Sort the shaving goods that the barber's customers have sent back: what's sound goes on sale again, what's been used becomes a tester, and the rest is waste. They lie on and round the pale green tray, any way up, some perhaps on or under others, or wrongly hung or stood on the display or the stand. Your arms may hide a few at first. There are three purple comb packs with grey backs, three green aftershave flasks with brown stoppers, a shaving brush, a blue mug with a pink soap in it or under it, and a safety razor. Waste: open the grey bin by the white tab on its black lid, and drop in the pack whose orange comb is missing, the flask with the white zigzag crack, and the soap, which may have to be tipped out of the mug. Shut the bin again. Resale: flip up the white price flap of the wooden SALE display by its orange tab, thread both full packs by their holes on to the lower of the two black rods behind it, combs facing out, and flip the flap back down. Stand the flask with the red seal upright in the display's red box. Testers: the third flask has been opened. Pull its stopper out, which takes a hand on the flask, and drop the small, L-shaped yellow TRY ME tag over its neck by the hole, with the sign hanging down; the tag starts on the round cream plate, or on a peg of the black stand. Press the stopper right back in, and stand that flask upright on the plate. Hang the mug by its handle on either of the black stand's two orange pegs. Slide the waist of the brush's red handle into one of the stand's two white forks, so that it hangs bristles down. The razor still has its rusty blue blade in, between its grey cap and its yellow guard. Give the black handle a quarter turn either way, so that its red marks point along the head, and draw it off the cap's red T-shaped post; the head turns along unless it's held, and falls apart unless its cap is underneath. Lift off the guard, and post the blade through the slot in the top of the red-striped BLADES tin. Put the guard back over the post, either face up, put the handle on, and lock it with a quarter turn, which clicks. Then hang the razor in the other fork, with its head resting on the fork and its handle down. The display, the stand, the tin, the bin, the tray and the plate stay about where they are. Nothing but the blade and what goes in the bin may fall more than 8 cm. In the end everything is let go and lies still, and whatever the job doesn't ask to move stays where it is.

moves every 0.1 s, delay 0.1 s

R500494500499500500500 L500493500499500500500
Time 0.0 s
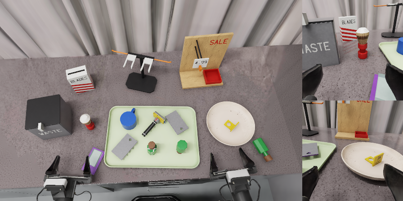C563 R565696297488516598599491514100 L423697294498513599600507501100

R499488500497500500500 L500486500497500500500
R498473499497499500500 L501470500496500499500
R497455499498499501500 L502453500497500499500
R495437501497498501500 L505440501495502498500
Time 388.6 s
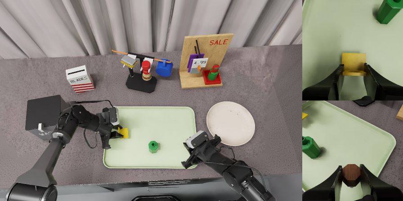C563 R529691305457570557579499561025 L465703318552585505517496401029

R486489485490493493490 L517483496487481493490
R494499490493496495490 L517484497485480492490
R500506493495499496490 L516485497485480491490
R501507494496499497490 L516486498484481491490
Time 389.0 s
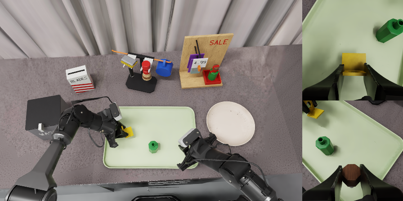C563 R524686302457576548574499567025 L471699317557582505539479410029

R501506495497499498490 L516487498484481491490
R501506495498499498490 L516487498484481491490
R500505496 L515488499483481491490
R500505497 L515489499483481491490
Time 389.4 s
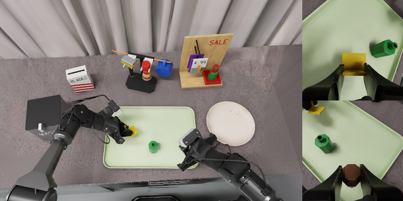C563 R525686301458577548574499567025 L475697317563578505552463423029

R501504498 L515490500483481491490
R501503499 L515491500483481491490
R501503499 L514492501483481491490
R501502499 L514492502483480491490
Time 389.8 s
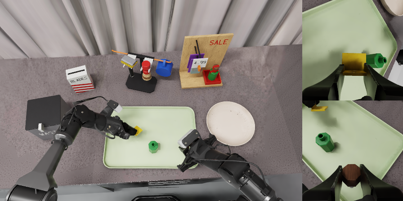C563 R525687301459578547574499567025 L479695316569572504562444446029

L514492502483480491490
L514491502483480491490
L513490502483481490490
L512489502484481490490
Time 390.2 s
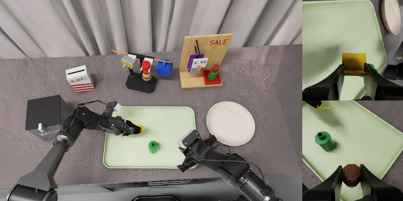C563 R525687301459578547574499567025 L483694316573568506566432468029

L512489503484481490490
L512488502484481490490
L511487502484481489490
L511486502484481489490
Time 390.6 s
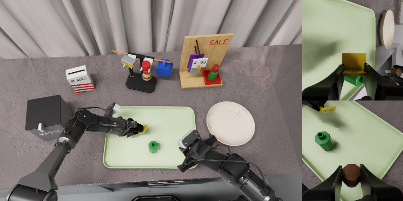C563 R525687301459578547574499567025 L486694317578562511563422499029

L510487501484482489490
L510487501484482489490
L509487500483483489490
L508487500483483489490
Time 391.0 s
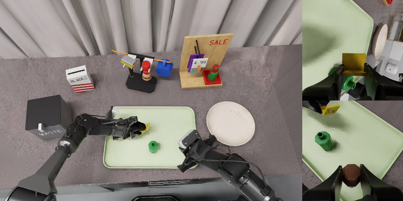C563 R525687301459578547574499567025 L489693317580557515554419522029

L507488500482484489490
L507488499482485488490
L507488499481485488490
L506488498481486489490
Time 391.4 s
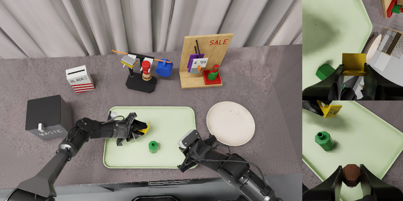C563 R525687301459578547574499567025 L491692317583553519539421547029

L506487499483488491490
L506487499486491492490
L506487499488493493490
L506488498489494494490
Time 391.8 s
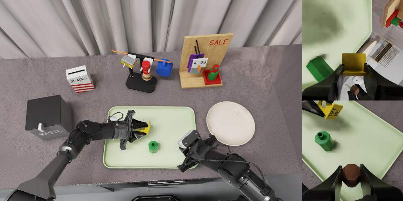C563 R525687301459578547574499567025 L492692317584550522525429566029

L509486498485493493490
L512483498481492492490
L516480496478491492490
L519479495477491493490
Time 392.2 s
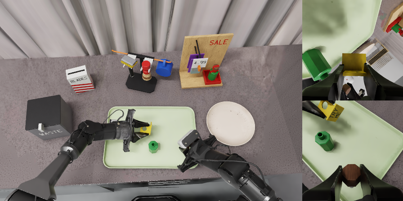C563 R525687301459578547574499567025 L495690317585549521513443581029

L519481491477492494490
L519482488477492495490
L517484485476493495490
L515485483476493496490
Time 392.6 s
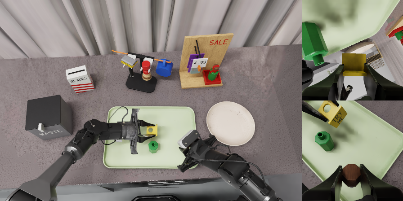C563 R525687301459578547574499567025 L500687314585549517503463593029

L511486481477494496490
L508486480478494497490
L504487481481495497490
L502488481483497497490
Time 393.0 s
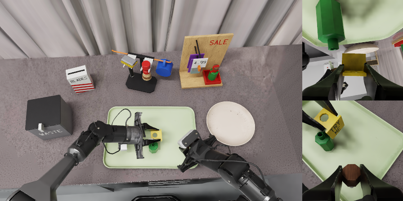C563 R525687301459578547574499567025 L504686308585551512492490599029

L500495485488499497490
L499502489492500498490
L499506492496501498490
L500505495498501498490
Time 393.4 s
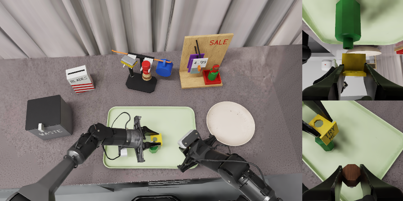C563 R525687301459578547574499567025 L503688305585552509490500599029

L501504497
L501504499
L500504500
L500505500498500498490
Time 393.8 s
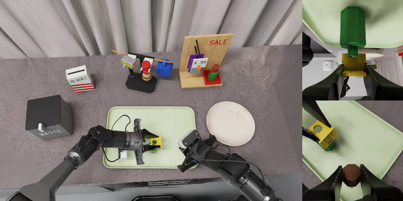C563 R525687301459578547574499567025 L503690304586551508491500600029

L500505500
L500505501
L500502501
hold
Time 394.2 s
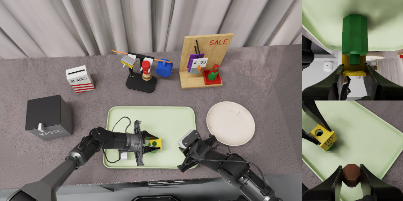C563 R525687301459578547574499567025 L503693303586551507491500600029

L501497501
L501496501
L501497501
L501497501
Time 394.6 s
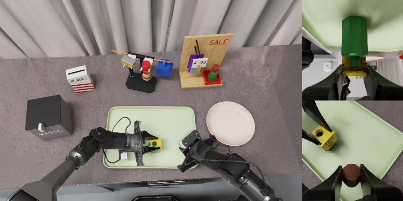C563 R525687301459578547574499567025 L503693304586551508491501600029

L501497499
L501497498
L501497498
L501497498
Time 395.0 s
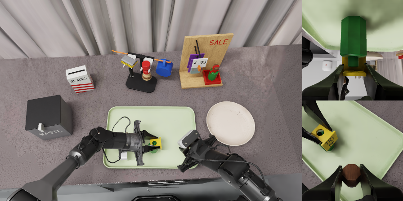C563 R525687301459578547574499567025 L503693304586550507490502600029

L501498499
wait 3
L498500500499499501490
L497501500
L496502500
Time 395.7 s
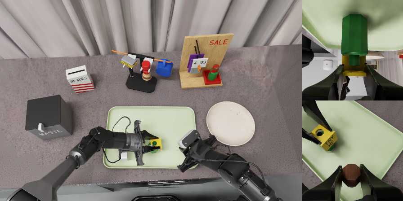C563 R525687301459578547574499567025 L503693304586550507491502600029

L495504500499499501490
L496503499
L497503498
L497503497
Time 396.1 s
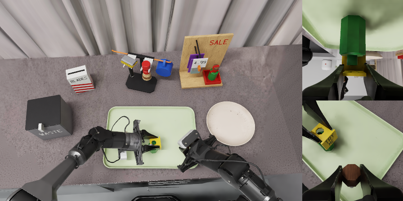C563 R525687301459578547574499567025 L503693304586550508490503599029

L497503497
L497503497
L498502497
L499500498
hold
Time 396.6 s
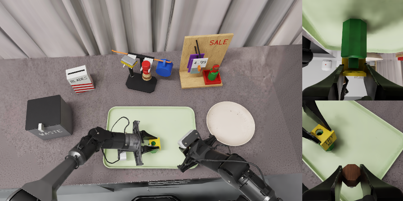C563 R525687301459578547574499567025 L502694304586551507490503599029

hold
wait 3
L500502500
L501504499499500501490
L501505499
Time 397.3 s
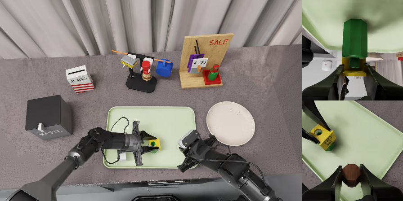C563 R525687301459578547574499567025 L502694303586551507490503599029

L500505501
L500506501498500501490
L501506501
L501507501
L501508501
L501509501498500502490
L501510501
L501509501
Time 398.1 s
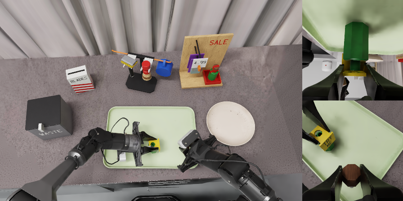C563 R525687301459578547574499567025 L502695303585551507490505599029

L501507502
L501507501
L501507501
L501507502
L501506502
L501506501
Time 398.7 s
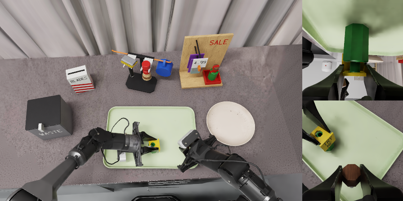C563 R525687301459578547574499567025 L502696303585552506489506599029

hold
hold
hold
R494496503502499503490 L500500500499500500514
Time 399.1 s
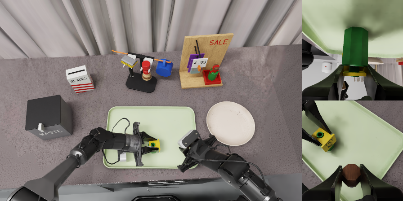C563 R525687301459578547574499567025 L502697303585553506490506599029

R489492506505497507490 L500500500499500500513
R484489509508496510490 L500500500499500500509
R481487509509495512490
R477485513511495514490 L489492497500501500500
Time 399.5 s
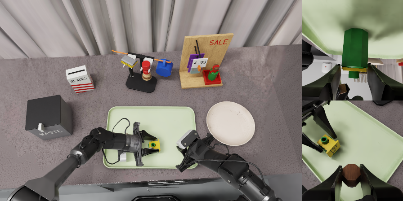C563 R522686302453574548572500570025 L502698303585553506490506599041

R474484516513495516490 L478486494500503500500
R472484516514496517490 L468481495502503501500
R471486516513498516490 L464478496505503501500
R473488513511499513490 L467482497511504503500
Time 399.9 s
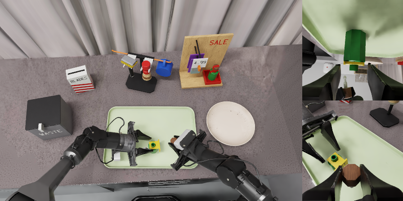C563 R513682305439559553566502575025 L495694303584554505491505599041

R474489510510499511490 L472486498517506505500
R477490507508500509490 L481492497521509506500
R479491505507501507490 L487497497522511507500
R482493504505501506490 L492501497523511507500
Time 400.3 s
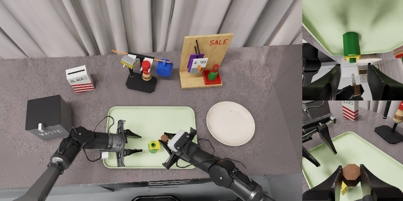C563 R505680306431546556564501577025 L487691302581558508498489599041

R485494503505502505490 L493503499523510508500
R487496503504502504490 L495504500523509508500
R489496502503502503490 L495506502524509508500
R490497502502502502490 L496506503524509508500
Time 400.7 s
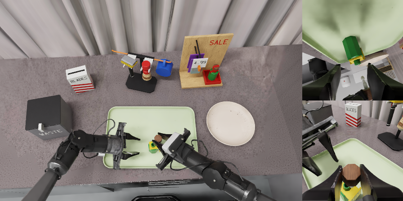C563 R499679306429540558564501577025 L485692300576563512515465593041

R491497502502502501490 L496506504525509508500
R492496502503502501490 L496506504525508509500
R492495501503502502490 L495506505525508509500
R494499502503502502490 L495506506526508509500
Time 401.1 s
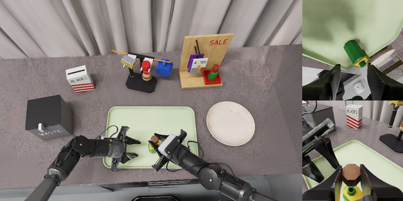C563 R497679306429539559564500577025 L484694299573566516528450582041

R496505502503501502490 L495506507526508509500
R498513502501500500490 L495506507526508509500
R499518501 L495505508526508509500
R499511501 L496503509520505507500
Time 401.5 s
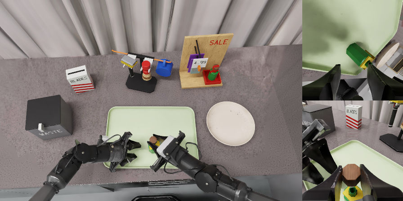C563 R496683305429538560565500576025 L484696297569568523542436564041

R500503502 L496502510521505507500
R500495503 L495502510523506507500
R500495504 L495503510526508509500
R500495504 L494503511528508509500
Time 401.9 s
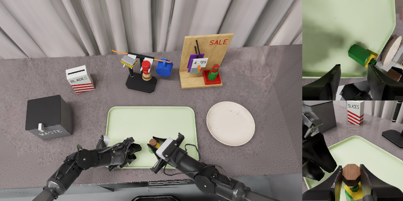C563 R495686305429539559564500577025 L484698296567568528552429548041

R500495504 L495501512528508510500
R500495503 L494500513529508510500
R500496502 L494498513529508510500
R500498502 L494498514529509510500
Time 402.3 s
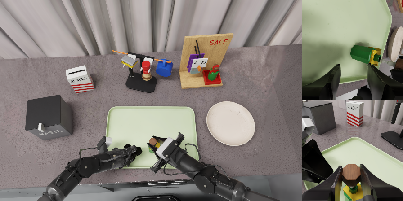C563 R495685305429538560564500576025 L483700296565567535563426524041

L494497514529509510500
L495496515530508510500
L495495515530508510500
L495495515529507510500
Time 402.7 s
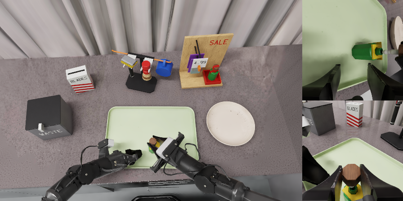C563 R495685305429537560564499576025 L483701295564565541572430498041

L495494515530508511500
L495492515530508511500
L495491516531508511500
L496490516531508511500
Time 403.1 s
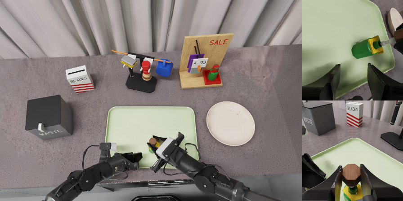C563 R495685305429537560564499576025 L483702295563562546576440475041

L496490516531508511500
L496489516532508511500
L496489516532508511500
L497488515533508511500
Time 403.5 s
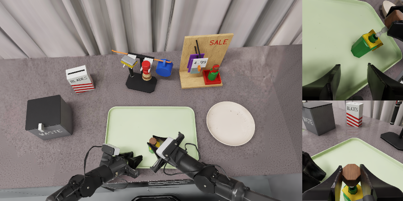C563 R495685306429537560565499576025 L482703294563559551578457454041

L498487515533508511500
L499485515533508510500
L500486513531507509500
L501486512528506508500
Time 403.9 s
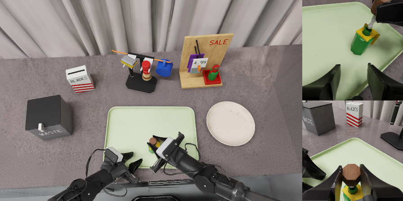C563 R495685306429537560565499576025 L482704293563555555575478437041

L501486512524504506500
L499485515519501503500
L498485516515499501500
L499485516513498500500
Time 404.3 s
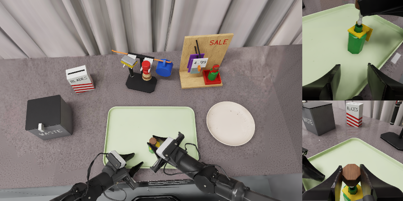C563 R495685306429537560565499576025 L483704292564553556570491429041

L499484516513498499500
L499484516513498499500
L499484516513498499500
L499485515511497499500
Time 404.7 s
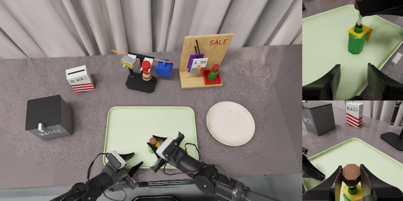C563 R495685306429537560565499576025 L483704293564551558570493429041

L499488512508497499500
L499491509506498499500
L500494506503499499500
L501497503
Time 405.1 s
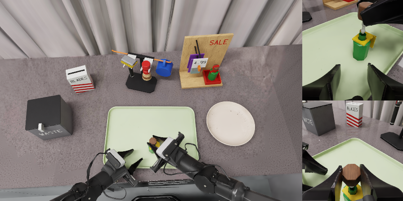C563 R495685306429537560565499576025 L482701295563546562571499429041

L500498502
L500499502
L500499502
hold
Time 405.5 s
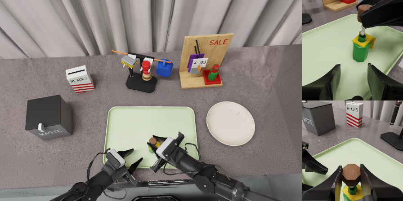C563 R495685306429537560565499576025 L483701296563546562571499429041

hold
hold
hold
hold
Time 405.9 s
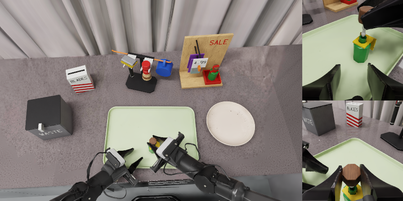C563 R495685306429537560565499576025 L483700296563546563571499430041

R501501500
R501503501
R501505501
R500507501
R501511499
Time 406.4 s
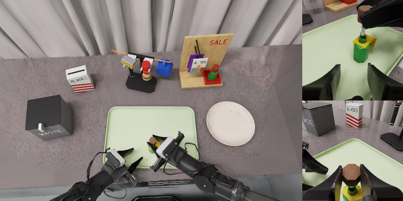C563 R495685306429537560564500576025 L483700296563546563571499430041

R501514499
R502515498
R501515498
R501517497499499499490
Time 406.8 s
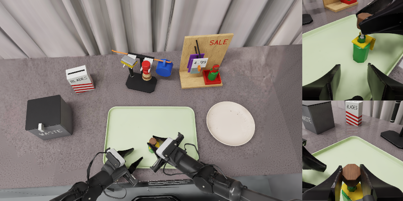C563 R495688306429537560565499576025 L483700296563546563571499430041

R501519496498499498490
R503520495497499497490
R504523495496499496490
R505527493494499494490
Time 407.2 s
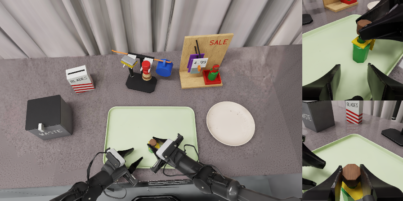C563 R495691306429537560564500576025 L483700296563546563571499430041

R506531491492499492490
R507532490491499492490
R508533489491499491490
R509537487490499490490
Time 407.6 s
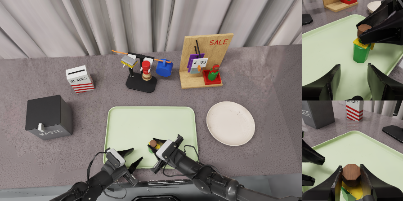C563 R496693306429539559564500577025 L483700296563546563571499430041

R510541486489498489490
R509540486488498489490
R509540486489498489490
R508531489492499492490
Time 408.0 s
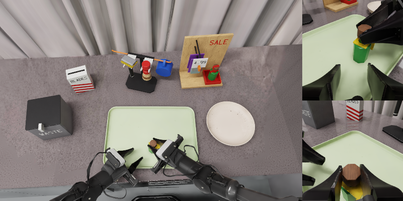C563 R496693306429539559564500577025 L483700296563546563571499430041

R506521492495500495490
R505514495497500497490
R504508497499500499490
R502502498500500500490
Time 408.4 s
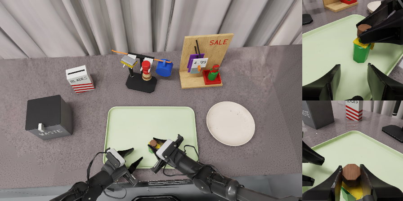C563 R496693306430539559565500576025 L483700296563546563571499430041

R500497500502500501490
R501497500
R501498500
hold
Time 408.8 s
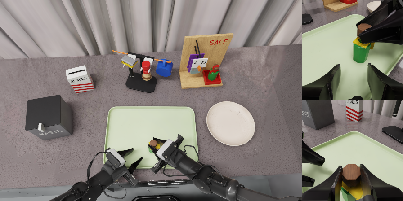C563 R496693306429538560564500576025 L483700296563546563571498430041

hold
hold
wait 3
R501492499499500499490
R501484498498500498490
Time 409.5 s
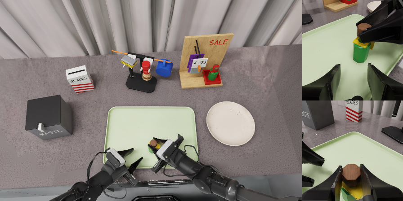C563 R496693306429538560564499576025 L483700296563546563571498430041

R506474501499500499490
R510465504501501502490
R522469510502504503490
R531476515503507503490
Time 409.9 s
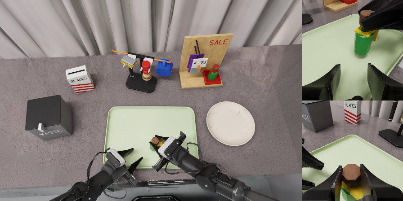C563 R499685308431538561566498575025 L483700296563546563571498430041

R534484516503508503490
R537490516502509502490
R539495515502510502490
R539497515502510502490
